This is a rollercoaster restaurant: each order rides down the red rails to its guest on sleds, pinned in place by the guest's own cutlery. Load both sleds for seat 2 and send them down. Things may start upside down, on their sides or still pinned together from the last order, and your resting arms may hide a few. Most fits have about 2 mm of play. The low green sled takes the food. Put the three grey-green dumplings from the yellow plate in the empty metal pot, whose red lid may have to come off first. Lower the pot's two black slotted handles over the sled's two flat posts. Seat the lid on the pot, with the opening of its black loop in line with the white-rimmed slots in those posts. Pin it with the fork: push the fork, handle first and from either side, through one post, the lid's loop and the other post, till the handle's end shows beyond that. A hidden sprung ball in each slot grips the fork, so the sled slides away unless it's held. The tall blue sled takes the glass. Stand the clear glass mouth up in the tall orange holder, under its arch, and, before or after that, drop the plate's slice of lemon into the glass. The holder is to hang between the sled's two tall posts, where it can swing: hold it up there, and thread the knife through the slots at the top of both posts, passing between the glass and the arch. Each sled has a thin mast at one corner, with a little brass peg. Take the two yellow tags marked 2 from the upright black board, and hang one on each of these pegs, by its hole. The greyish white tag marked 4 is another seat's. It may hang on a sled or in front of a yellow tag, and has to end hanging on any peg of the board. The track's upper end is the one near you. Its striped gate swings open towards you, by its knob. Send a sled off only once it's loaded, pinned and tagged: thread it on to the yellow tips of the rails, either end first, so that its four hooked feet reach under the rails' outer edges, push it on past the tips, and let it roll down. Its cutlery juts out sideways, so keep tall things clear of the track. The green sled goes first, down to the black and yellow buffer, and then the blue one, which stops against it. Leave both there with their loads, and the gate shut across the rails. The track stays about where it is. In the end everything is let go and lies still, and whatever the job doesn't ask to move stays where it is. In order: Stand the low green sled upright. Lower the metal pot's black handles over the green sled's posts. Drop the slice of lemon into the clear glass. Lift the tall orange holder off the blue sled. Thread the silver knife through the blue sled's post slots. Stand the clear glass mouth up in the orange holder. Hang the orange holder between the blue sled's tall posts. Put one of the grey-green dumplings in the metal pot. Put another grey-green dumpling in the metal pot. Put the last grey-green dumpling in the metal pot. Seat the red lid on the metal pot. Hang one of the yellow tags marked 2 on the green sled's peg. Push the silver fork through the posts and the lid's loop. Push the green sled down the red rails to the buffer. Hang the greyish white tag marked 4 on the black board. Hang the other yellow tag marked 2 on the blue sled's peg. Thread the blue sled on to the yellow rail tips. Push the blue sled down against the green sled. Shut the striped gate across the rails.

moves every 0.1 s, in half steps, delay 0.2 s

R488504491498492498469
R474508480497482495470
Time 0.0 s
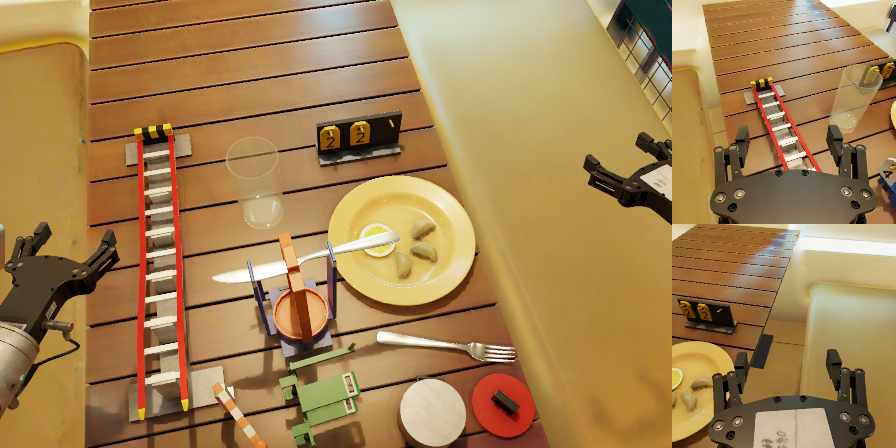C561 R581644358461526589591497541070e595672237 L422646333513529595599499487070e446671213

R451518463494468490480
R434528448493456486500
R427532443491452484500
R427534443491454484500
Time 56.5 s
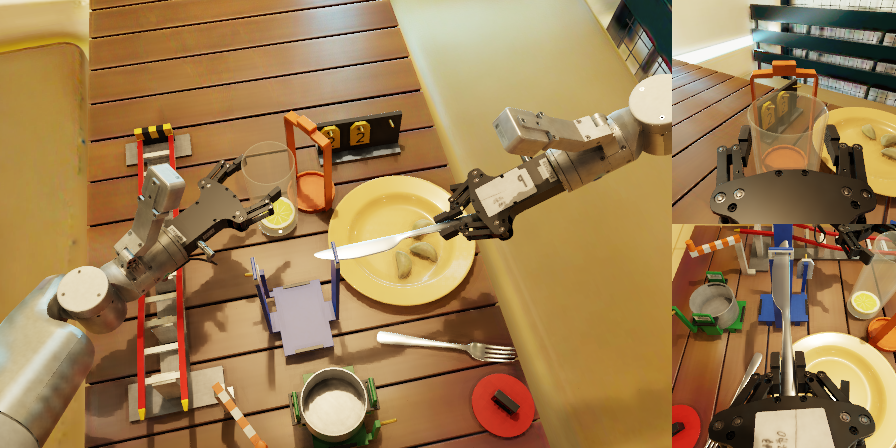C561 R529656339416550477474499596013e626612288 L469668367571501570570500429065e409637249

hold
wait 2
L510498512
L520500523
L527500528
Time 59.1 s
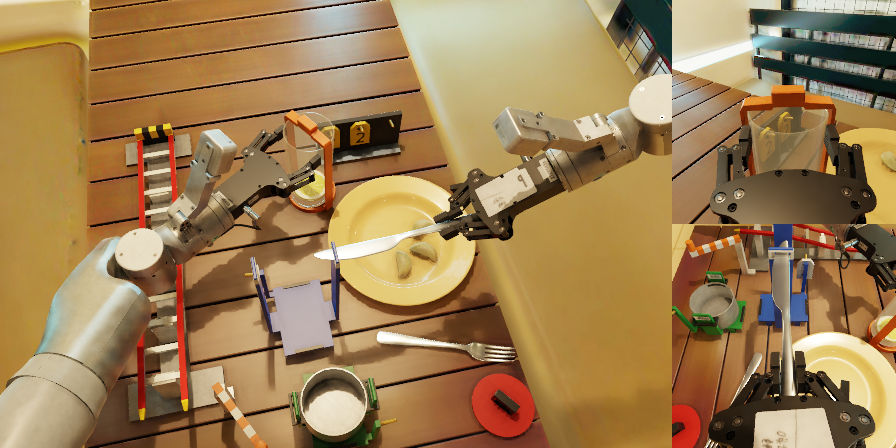C561 R529656339416550477474499596013e626612288 L483668381571499571571501429065e421640262

L498514498
L498512498
L498512498
L500512498
L500512498
L498510498
L498510498
L498510498
L498510498
L498510498
L498510498
L498504498
L498496498
L498494498502500498490
L502486498511500494493
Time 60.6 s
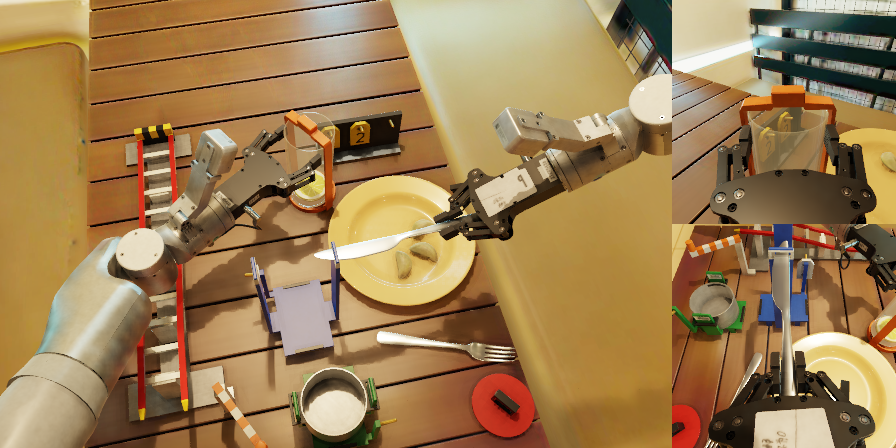C561 R529656339416550477474499596013e626612288 L483669381571500571571500429060e422641262

L504490501507500495500
L503490503
L503488503
L503488503
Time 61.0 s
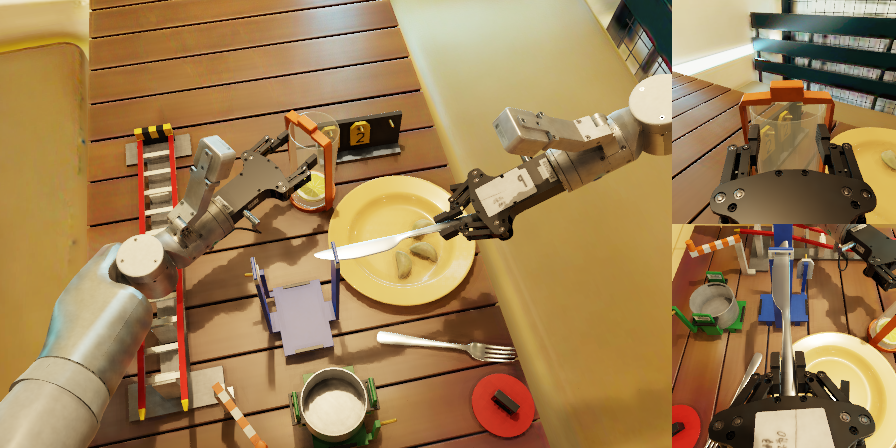C561 R529656339416550477474499596013e626612288 L483669380571497571571501429050e422641262

L503488503
L502490502
L502490500
L502492500
L500496502
hold
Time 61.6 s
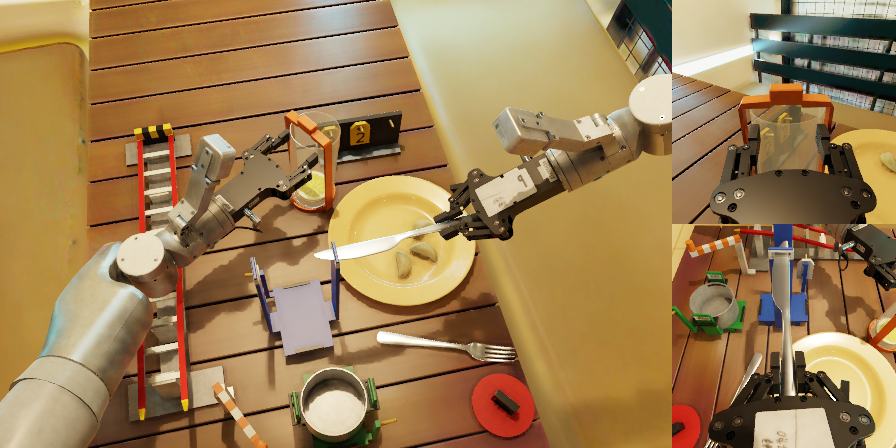C561 R529656339416550477474499596013e626612288 L483669380571497571571501429050e422641262

hold
hold
hold
L490508490497500503476
L482514482494500507476
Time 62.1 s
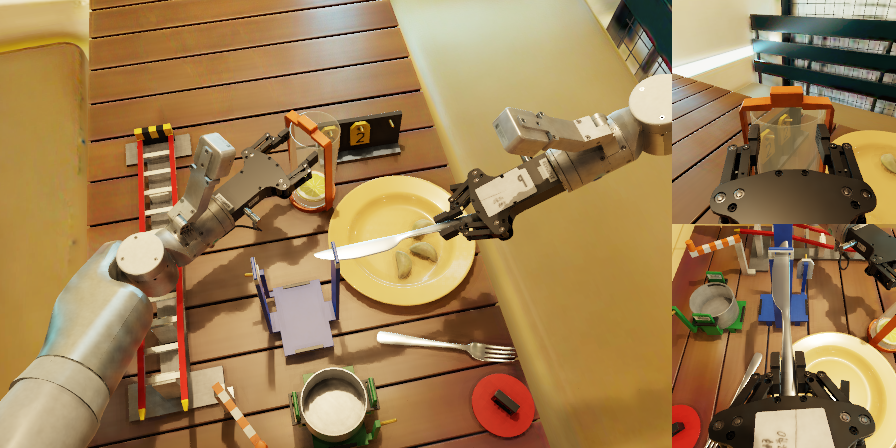C561 R529656339416550477474499596013e626612288 L483668381571497571571501429050e421641262

L471536475484500515482
L469552473477502522495
L472566479469500530500
L476574487466500535500
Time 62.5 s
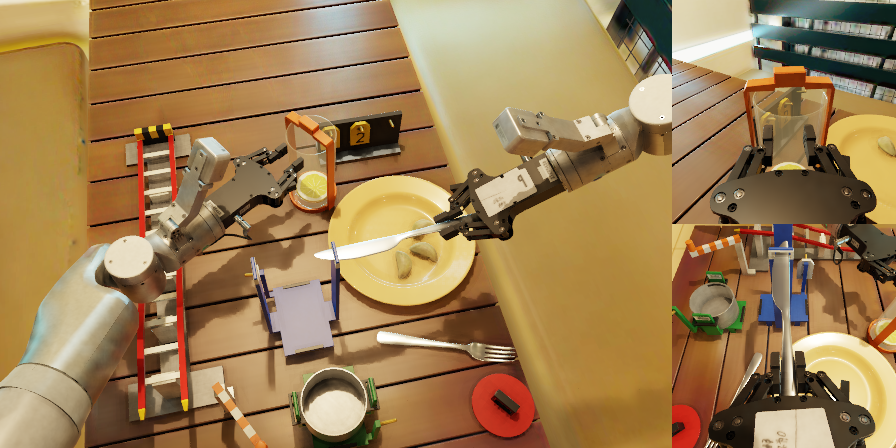C561 R529656339416550477474499596013e626612288 L479672377571507570570501429027e418639259

L488576489463502537500
L493578494463500537500
L508568500468500534500e522492531
L518562502473500529500e533500536
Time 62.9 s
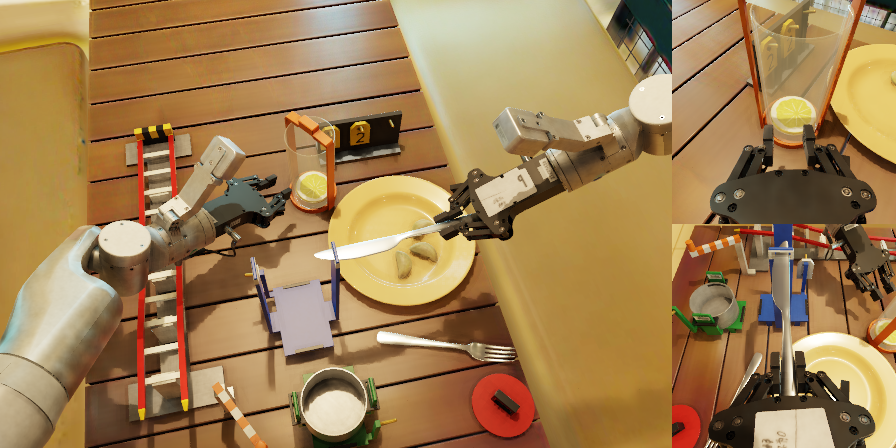C561 R529656339416550477474499596013e626612288 L475688375564542564571500429026e415633260

L516540503482500518500
L508526502489500512500
L500514500494500507500
L498508498
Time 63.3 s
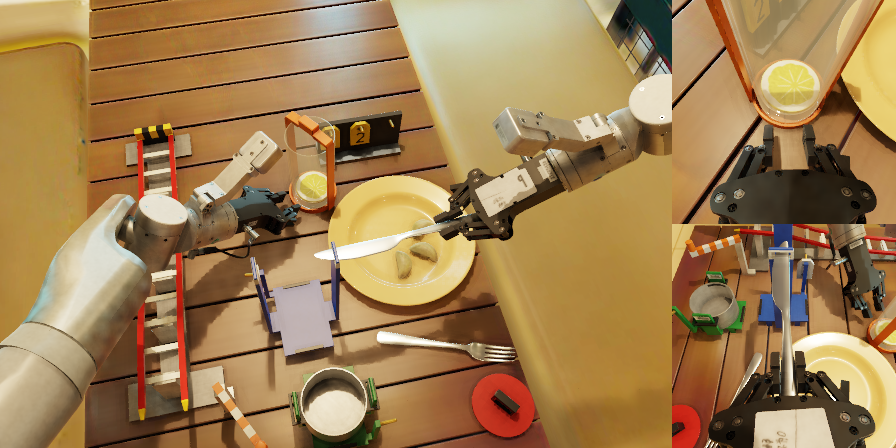C561 R529656339416550477474499596013e626612288 L477699376555562555571500429026e419632266

L498504498
L498506498
L498506498
L499506496
L498504498
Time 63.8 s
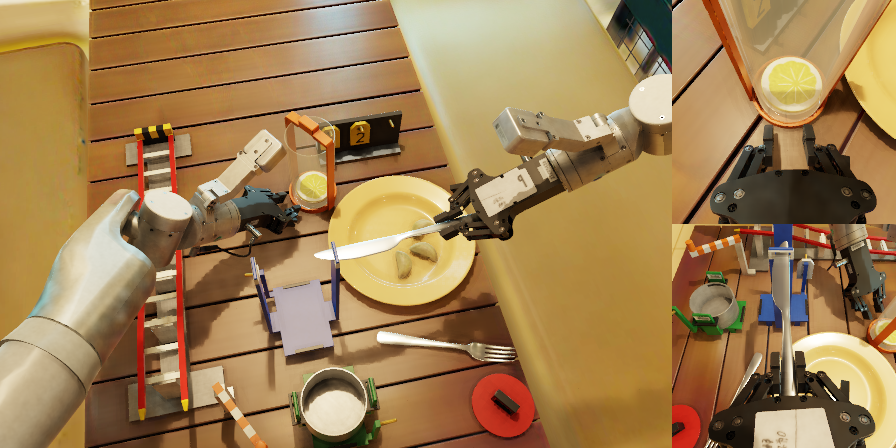C561 R529656339416550477474499596013e626612288 L477700376554564554571500429026e420632267

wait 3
L505502503
L510502508
L512500509
L508498508
